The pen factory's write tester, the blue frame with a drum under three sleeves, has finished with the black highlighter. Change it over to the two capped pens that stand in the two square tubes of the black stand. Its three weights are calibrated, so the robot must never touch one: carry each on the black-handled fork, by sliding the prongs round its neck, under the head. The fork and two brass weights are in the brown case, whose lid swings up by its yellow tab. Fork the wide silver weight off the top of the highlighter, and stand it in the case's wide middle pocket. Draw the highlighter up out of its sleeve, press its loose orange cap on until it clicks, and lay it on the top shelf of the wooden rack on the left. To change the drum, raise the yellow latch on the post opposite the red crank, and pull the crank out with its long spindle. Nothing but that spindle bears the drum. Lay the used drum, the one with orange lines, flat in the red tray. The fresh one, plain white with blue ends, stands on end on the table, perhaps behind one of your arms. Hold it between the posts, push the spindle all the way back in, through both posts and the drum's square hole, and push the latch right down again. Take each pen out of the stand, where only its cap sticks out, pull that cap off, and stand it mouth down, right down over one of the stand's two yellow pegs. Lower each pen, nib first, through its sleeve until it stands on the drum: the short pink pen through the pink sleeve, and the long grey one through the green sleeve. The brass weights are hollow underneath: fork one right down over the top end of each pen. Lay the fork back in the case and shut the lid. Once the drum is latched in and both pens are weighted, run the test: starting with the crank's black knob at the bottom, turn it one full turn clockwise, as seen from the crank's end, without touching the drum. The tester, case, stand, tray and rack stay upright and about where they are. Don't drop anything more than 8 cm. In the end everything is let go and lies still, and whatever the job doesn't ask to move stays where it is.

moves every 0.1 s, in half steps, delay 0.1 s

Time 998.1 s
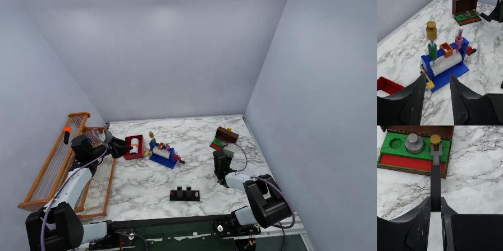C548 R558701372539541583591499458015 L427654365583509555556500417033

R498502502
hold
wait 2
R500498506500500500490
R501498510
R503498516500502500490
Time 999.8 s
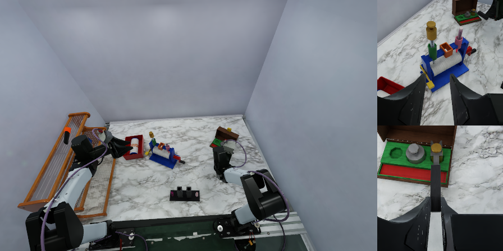C548 R558701376541540582589499455015 L427654365583509555556500417033

R504468492506500502490
R503454486502500500490
R499440482498500498490
R465422478500490498490
R433412474506482500490
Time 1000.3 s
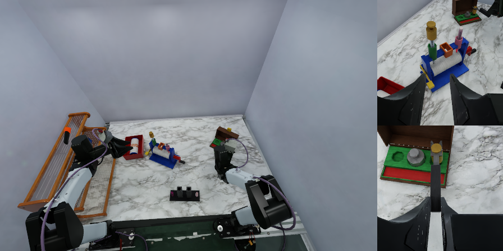C548 R559695375541540582590500455015 L427654365583509555556500417033

R402416466506472500490
R394424460504468500490
R400428460504470500490
R402426460504472500490
R414432461502476500490
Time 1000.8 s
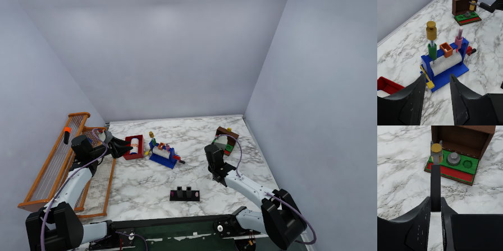C548 R539679370521536591597502476015 L427654365583509555556500417033

R422436461502478500490
R442448464500484500490
R446452465500486500490
R444450465500484500490
R446452467502486500490
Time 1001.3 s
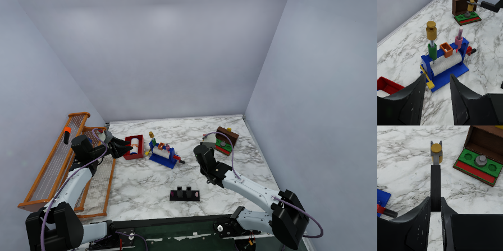C548 R521668364504536593600502495015 L427654365583509555556500417033

R442450468502484500490
R440454468500484498490
R444460471500484498490
R440460468500484498490
R438460468500482498490
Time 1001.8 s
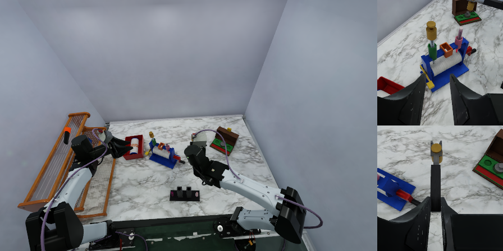C548 R508660360492535593600503508015 L427654365583509555556500417033

R442462470498484496490
R438458470500482498490
R438456468500482496490
R442462468500482496490
R438460468500480496490
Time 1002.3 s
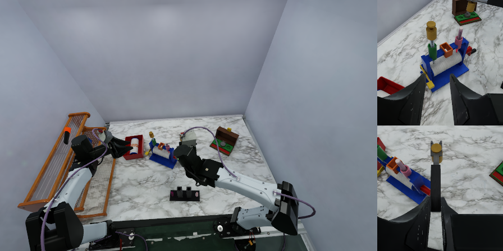C548 R495652355480535591598503520015 L427654365583509555556500417033

R444464471500482496490
R450468473498482494490
R459476478498484494490
R467492484498486494490
R471506490498486496490
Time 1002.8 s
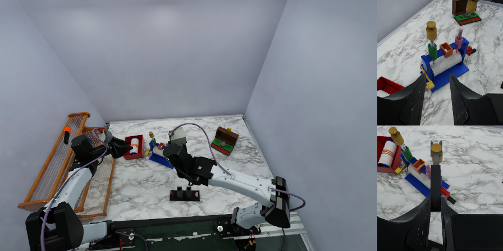C548 R485645351472535589596503529015 L427654365583509555556500417033

R468512492500486496490
R474508492500488498490
R478506497502492500490
R482504499502494502490
R482508501502494504490
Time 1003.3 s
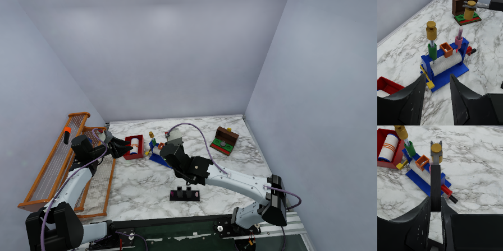C548 R482647351470537588595500533015 L427654365583509555556500417033

R484512503502494504490
R484516505502494504490
R488518503
R492520502
R494520500
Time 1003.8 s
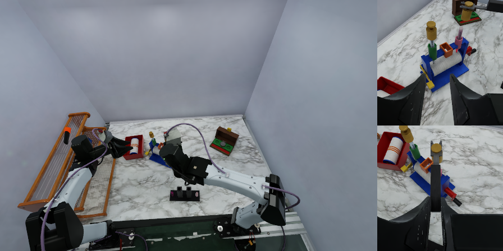C548 R480647352467536588594502534015 L427654365583509555556500417033

R496516500
R496516500
R498516498
R498516498
R498516498
R498516498
R498516498
R498516498
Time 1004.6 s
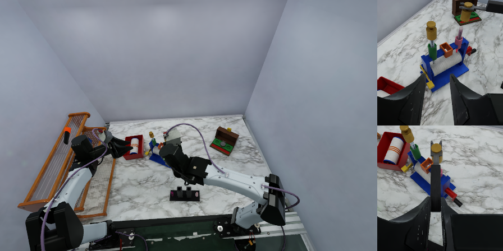C548 R479648352467535587594502535015 L427654365583509555556500417033

R498514498
R498506500
hold
R498496500
hold
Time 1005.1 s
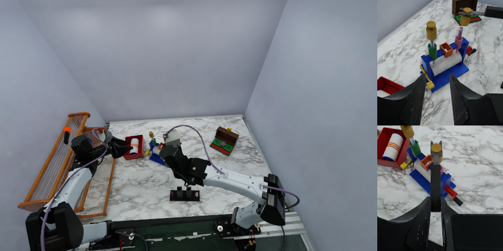C548 R479650352466536587593501536015 L427654365583509555556500417033

hold
hold
R502502502
R502508504
R502508504
hold
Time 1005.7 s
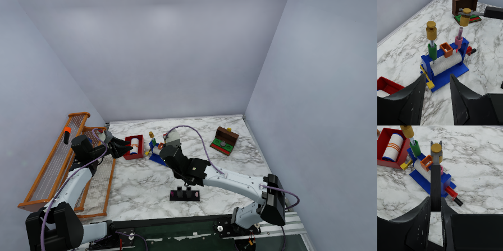C548 R479651352466536587593501536015 L427654365583509555556500417033

hold
R498494500
R498496500
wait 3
R498502500500500498490
R496508502
R496514502498500496490
R494518502
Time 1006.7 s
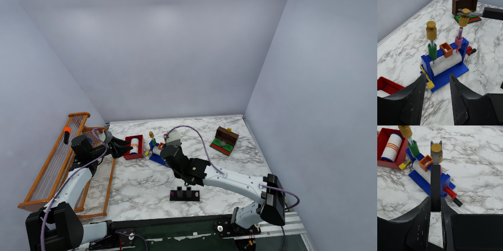C548 R479651353467536587594501535015 L427654365583509555556500417033

R494522502496500494490
R496524502496500494490
R496524502496500494490
R498524502496500494490
R498526500496500492490
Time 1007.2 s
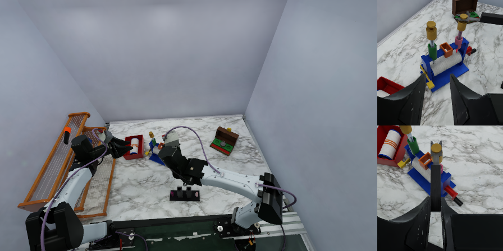C548 R478654353467538587593499536015 L427654365583509555556500417033

R498528500496500492490
R498528500496500492490
R500528502496502492490
R500522500496502494490
R502516500
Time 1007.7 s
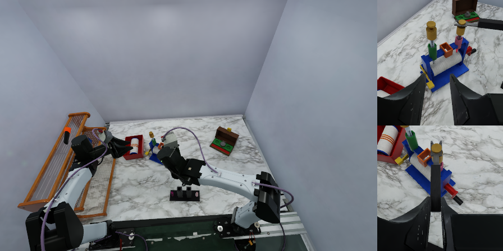C548 R478657353468540586593497536015 L427654365583509555556500417033

R502512500
R504510500
R504510500
R504510500
R504510500
R504510500
R504510498
R502508498
R502508498
R504508500
R504508500
R504506500
R504506498
R504506498
R504506498
R504506498
R504506498
R504506500
R504506500
R504506498
R504504498
R504504498
R504504498
R513506489500504498490
R521508479498506496490
R526508471498506496490
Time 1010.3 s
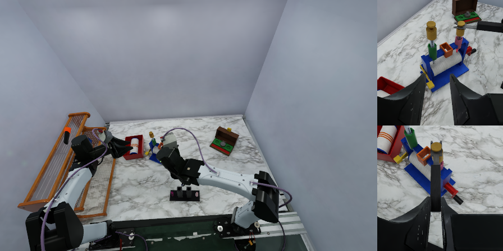C548 R478659353469541586594496535015 L427654365583509555556500417033

R526502463
R531502454
R533500450498502494490
R530492442500492496490
R526484435500482498490
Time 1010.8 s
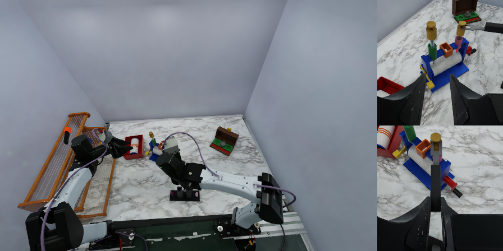C548 R480659347470541586594496534015 L427654365583509555556500417033

R546494465502478500490
R562502498504478500490
R561510520506480500490
R558512534506480502490
R546510533508476504490
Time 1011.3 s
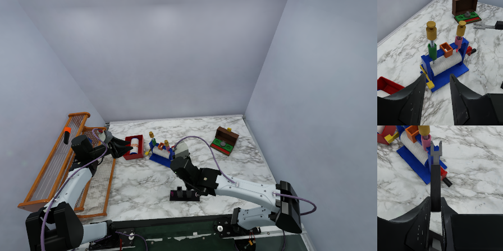C548 R491662345466542584592494540015 L427654365583509555556500417033

R540508526508474504490
R542506529508476504490
R542504531510476505490
R544506533510478505490
R546510533510474505490
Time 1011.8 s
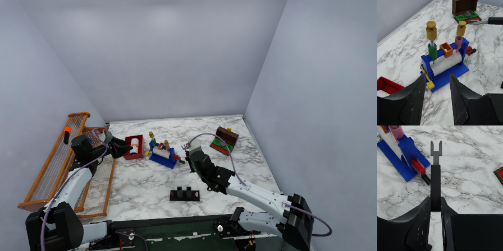C548 R505669352463543582590492544015 L427654365583509555556500417033

R546508535512470507490
R532500530512468507490
R528498530514464507490
R526496532516462507490
R520496527516462507490
